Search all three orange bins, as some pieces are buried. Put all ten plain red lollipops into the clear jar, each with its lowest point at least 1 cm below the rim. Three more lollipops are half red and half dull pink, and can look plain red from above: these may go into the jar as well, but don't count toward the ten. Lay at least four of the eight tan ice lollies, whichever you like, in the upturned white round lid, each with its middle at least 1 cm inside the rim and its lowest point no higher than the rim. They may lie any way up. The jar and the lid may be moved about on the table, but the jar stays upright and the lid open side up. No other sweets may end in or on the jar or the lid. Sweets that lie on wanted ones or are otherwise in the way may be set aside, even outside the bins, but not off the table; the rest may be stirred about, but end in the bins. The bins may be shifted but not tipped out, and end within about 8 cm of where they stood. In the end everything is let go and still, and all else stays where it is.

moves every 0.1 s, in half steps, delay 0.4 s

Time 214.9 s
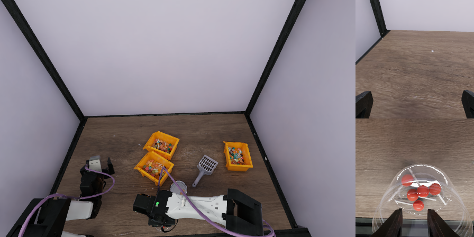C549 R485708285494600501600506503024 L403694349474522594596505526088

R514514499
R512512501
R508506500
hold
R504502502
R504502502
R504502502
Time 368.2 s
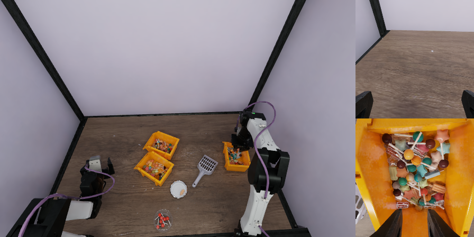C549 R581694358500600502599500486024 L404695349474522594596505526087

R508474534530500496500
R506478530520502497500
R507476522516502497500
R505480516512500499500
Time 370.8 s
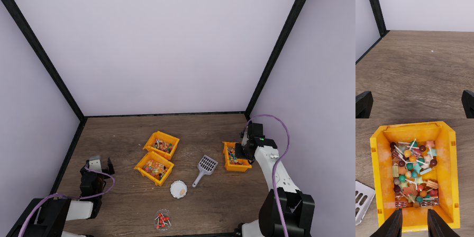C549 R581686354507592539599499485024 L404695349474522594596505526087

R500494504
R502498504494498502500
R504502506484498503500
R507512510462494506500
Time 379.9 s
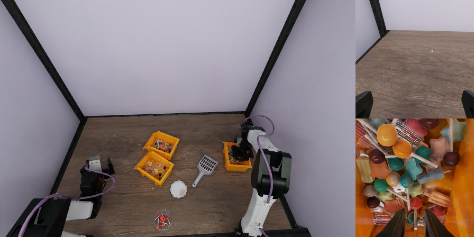C549 R584710356500600497600500492015 L404695349474522594596505526087

R500500500500500500495
R500500500500500500495
hold
hold
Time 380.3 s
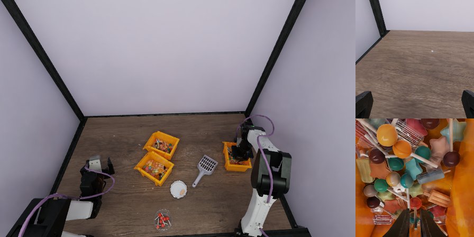C549 R584710356500600497600500492008 L404695349474522594596505526087

hold
hold
hold
hold
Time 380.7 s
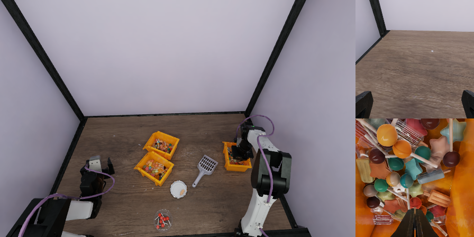C549 R584710356500600496600500492001 L404695349474522594596505526087

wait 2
R500492500
R500484500
R500462500
R500438502
R500406504
R500380506
R500380498
R499386490
R485416475500496500500
R476440465498492500500
R443458445500478502500
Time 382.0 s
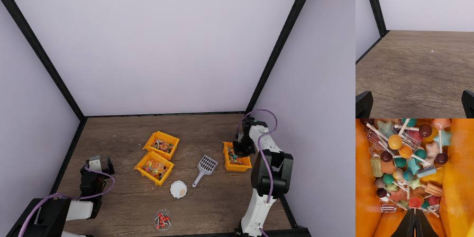C549 R585699359500600498600500492001 L404695349474522594596505526087

R414466427502466502500
R375472405504448502500
R355472404508436504500
R349474404512428505500
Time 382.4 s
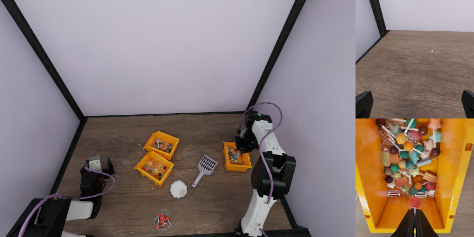C549 R584692357500600497600500494001 L404695349474522594596505526087

R349478406512424507500
R351484406512418507500
R351486404512414509500
R351488404512410509500
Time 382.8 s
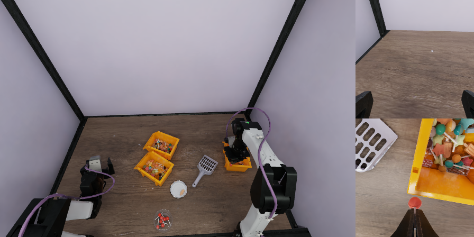C549 R563690340500600494597501524001 L404695349474522594596505526087

R353490402510408509500
R353490402510408509500
R355492402510410509500
R359494404508420508500
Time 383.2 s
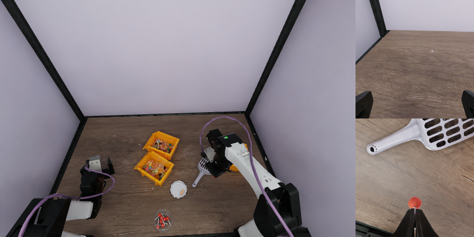C549 R540689324501600497577501564001 L404695349474522594596505526087

R363496406508432508500
R366500415506456506500
R364500424506474508500
R371496435505492510500
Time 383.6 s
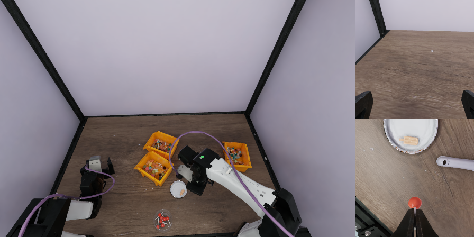C549 R517689308499600500536501593001 L404695349474522594596505526087

R381496441505504510500
R406492457506510508500
R428488470506512508500
R455486487506512506500
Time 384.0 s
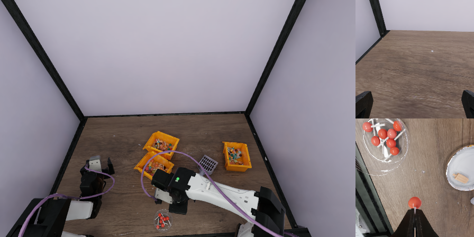C549 R499692293499600499511501599001 L404695349474522594596505526087

R472482498506510506500
R482482505506508506500
R484482505506506506500
R486482505506506506500
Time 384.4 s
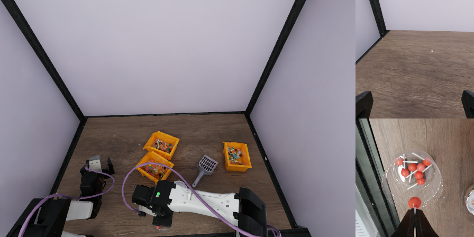C549 R488694286499600499511502599001 L404695349474522594596505526087

R486482505506506506500
R486482505506504506500
R486482503506504506500
R486482503506504506500
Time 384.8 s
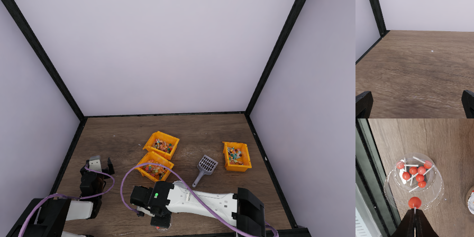C549 R487694286498600499513501599001 L404695349474522594596505526087

R486482503506504506500
R486482503506504506500
R486482503506504506500
R486482503506504506500
R488486503504502506500
R494492502
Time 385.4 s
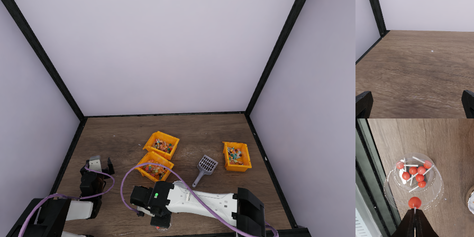C549 R487694286498600499514501599001 L404695349474522594596505526087

R498494502
R498494502
R498494502
R498494502
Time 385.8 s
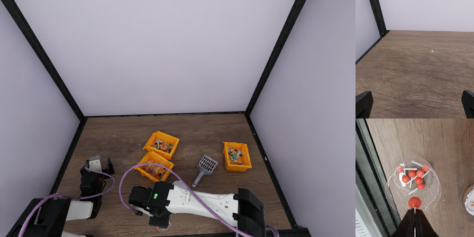C549 R486692286497600501515500599001 L404695349474522594596505526087

R498494502
R498494502
R498494502
R498494502
R498496502
R498496502
R500496500
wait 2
R500502500
R498508500
R498526498
R498544498
R504564496
R508576494
R506570494
R504560496
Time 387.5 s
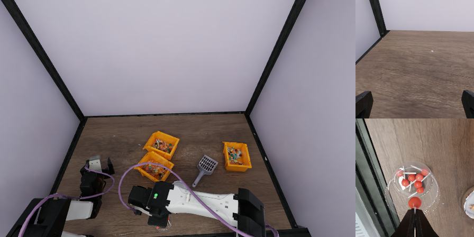C549 R484693287493600502515499599001 L404695349474522594596505526087

R504546496
R508538494498500492500
R512534495499500490515
R514534493497500490515
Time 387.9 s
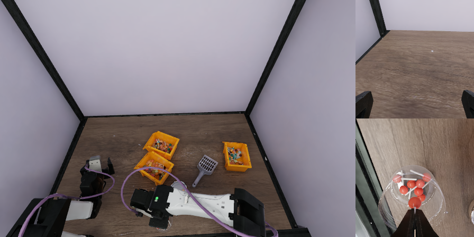C549 R484700287492600502516499599001 L404695349474522594596505526087

R514532493497500490512
R516532493497500490500
R516532493497500490500
R516532493497498490500
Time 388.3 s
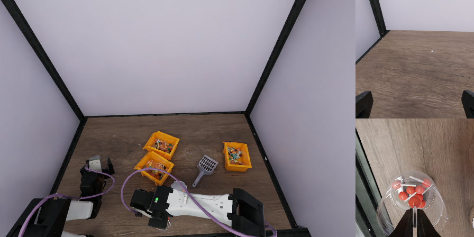C549 R483701287491600503516499599015 L404695349474522594596505526087

R516532493497498490500
R518532493497498488500
R518532493497498488500
R518532493497498488500
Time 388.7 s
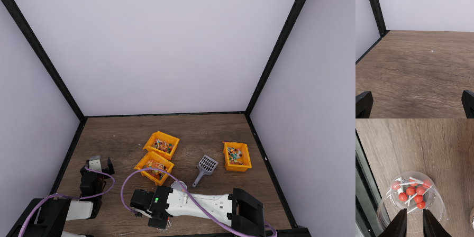C549 R483701287491600503516499599015 L404695349474522594596505526087

R518532493497498488500
R518530493497498490500
R518528493497498490500
R514520493498498492500
R506510496
R506508496
R506508496
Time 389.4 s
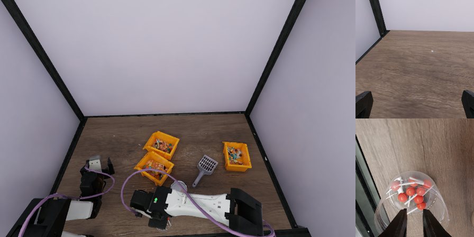C549 R484703287494600502516499599015 L404695349474522594596505526087

R506508496
R506508496
R506508496
R506508498
R506508498
R506506498
R506506498
R506504498
R506504498
R506504498
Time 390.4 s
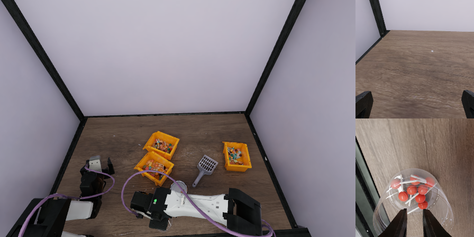C549 R484704286495600502515499599015 L404695349474522594596505526087

R504504498
R504504498
R504504498
R504504498
R504490498
R506476498
R504446500
R502416500
R502402506500506502500
R511404511500512502500
R541432522496532498500
R562448535496550496500
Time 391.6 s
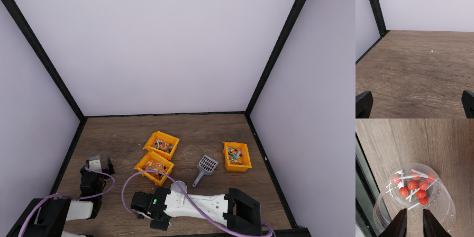C549 R485701286497600501515499599015 L404695349474522594596505526087

R581460557496574496500
R592468567494588496500
R602480568494598494500
R605484564494602492500
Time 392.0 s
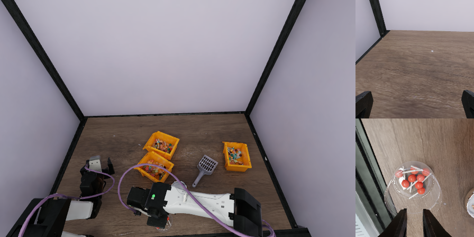C549 R486693288498600501523499597015 L404695349474522594596505526087

R601486560494602492500
R599484558496602492500
R599486560499604490500
R599486558501604490500
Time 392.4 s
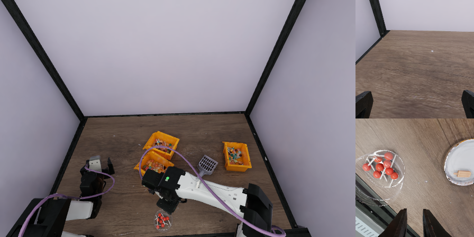C549 R499691300501600500562499578015 L404695349474522594596505526087

R599486558503604488500
R601486556503602486500
R601486556505602486500
R601486558507602484500
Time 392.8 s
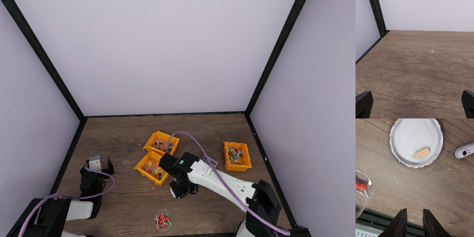C549 R512691311505600497592496539015 L404695349474522594596505526087

R601486560507602484500
R599486563509602482500
R598488567509602482500
R596486571511602481500
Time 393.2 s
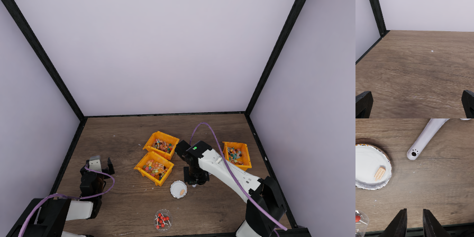C549 R526691321509599495599491490015 L404695349474522594596505526087

R598486571513602481500
R602484572515602479500
R604484572517602479500
R608484572517602477500
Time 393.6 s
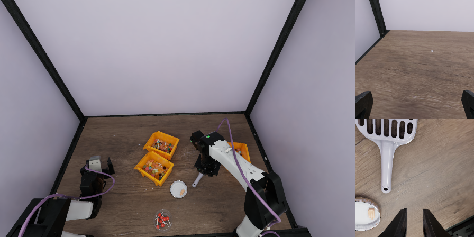C549 R540691331513599492582485445015 L404695349474522594596505526087

R610484574517602475500
R612484574517602475500
R614484570517600475500
R615484566517598475500
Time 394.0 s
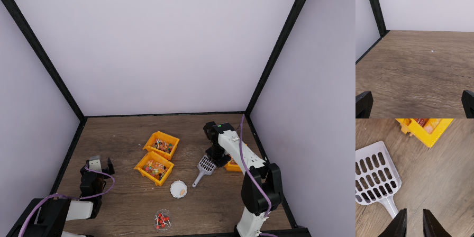C549 R554691343517598492545485412015 L404695349474522594596505526087

R599484552515584477500
R584486539513570479500
R559498513507548484500
R544508498503530488500
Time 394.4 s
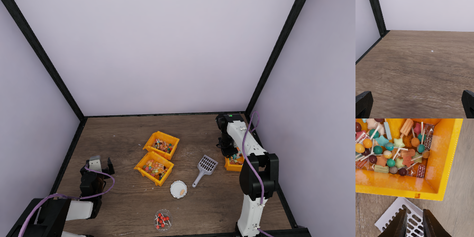C549 R570692357522597491498491400015 L404695349474522594596505526087

R539528488500518492500
R539550486500512494500
R539562486500508494500
R538556494504506494500
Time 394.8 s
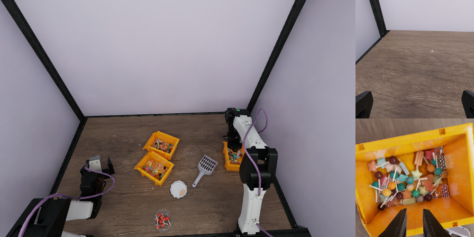C549 R579693363526596490471498404015 L404695349474522594596505526087

R534536504508504494500
R530522506508502494500
R524504507508502494500
R520494503506500496500
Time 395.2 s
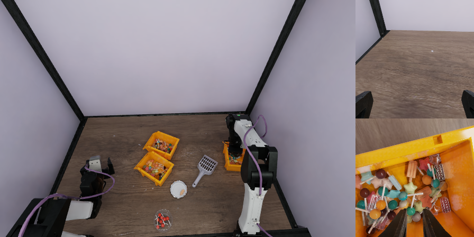C549 R582704360526595485467494406015 L404695349474522594596505526087

R518488501
R518488497
R516486495
R516486493
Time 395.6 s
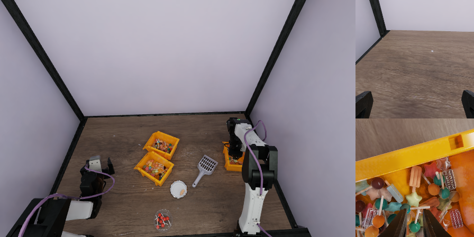C549 R584708361526596488466497406015 L404695349474522594596505526087

R516486493
R517484491
R516484493
R516484493
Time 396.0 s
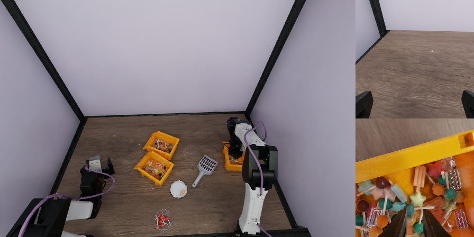C549 R584708361526596489466498406015 L404695349474522594596505526087

R516484493
R517484491
R517484491
R514484493
R510484493
R510484495
R510484495
R510484495
R510484495
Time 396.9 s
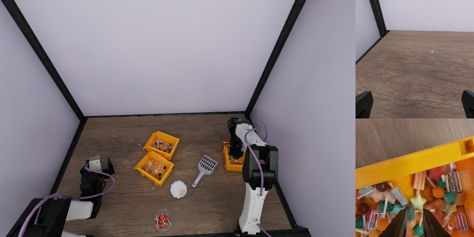C549 R585708361526596488466498406015 L404695349474522594596505526087

R510484495
R508484494
R506486494
R502486494
R500492494
R500498494
R498500494
R498500494
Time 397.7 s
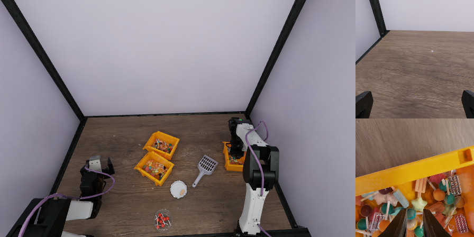C549 R586707361528596489466499406015 L404695349474522594596505526087

R509508488496500498500
R515516485494500496500
R519520483494500496500
R521518489
R518516497502498496500
R516514499
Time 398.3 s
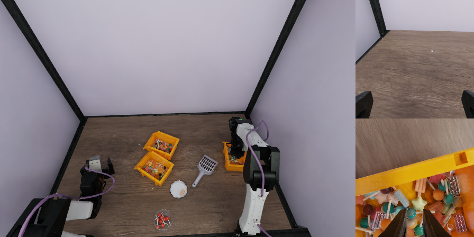C549 R586707360528595488466498406015 L404695349474522594596505526087

R510508505504498496500
R506508508504498496500
R503512510
R502514508
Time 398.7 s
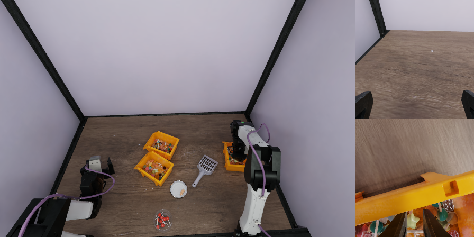C549 R589710357530594485466496406015 L404695349474522594596505526087

R500512506
R500508508
R498506508
R498506506
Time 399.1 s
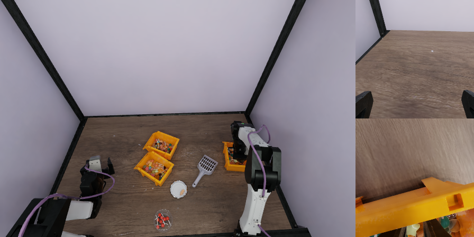C549 R590711357531594486467497406015 L404695349474522594596505526087

R498506506
R498506506
R498506506
R498506506
R498506506
R498506504
R498506502
R498506500
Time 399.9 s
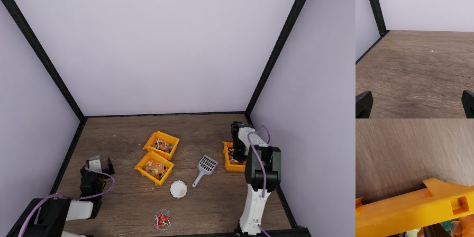C549 R590712357532594487467498406015 L404695349474522594596505526087

R498506500
R498506500
R498506500
R498506498
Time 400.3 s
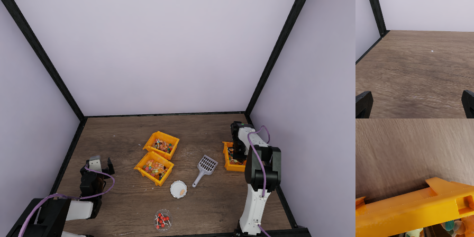C549 R590712358532594487467499406015 L404695349474522594596505526087

R498506498
R498506498
R498506498
R498504500
R498504500
R498504500
R498504500
R498504500
R498504498
R500514498
R500524498
R500530498
R500534500
R498534500498502504500
R496534500498502506500
R496532498496502506500
R492530498496502508500
R492526496496502508500
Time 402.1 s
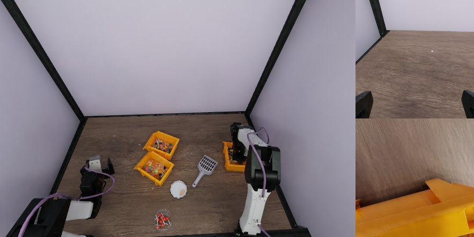C549 R590715357532594487467499406015 L404695349474522594596505526087

R492524496496502508500
R492524496496502508500
R492524496496502508500
R492524496496502508500
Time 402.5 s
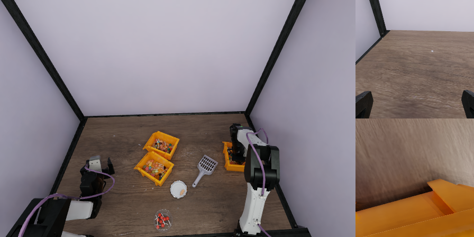C549 R591716358532594487467498406015 L404695349474522594596505526087

R492524496496502508500
R492522496496502508500
R492522496498502508500
R492522496498502508495
R492522496496502508495
R492522494496502508495
R490522493496502508495
R490522493496502508495
R490522493496502508495
R490522493496502508507
R490522493496502508500
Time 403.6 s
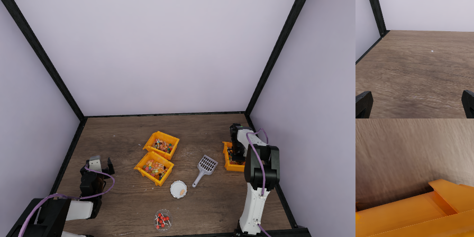C549 R591716358532594488467499406012 L404695349474522594596505526087

R490522493496502508500
R490522493496502508500
R490522493496502508500
R490522493496502508500
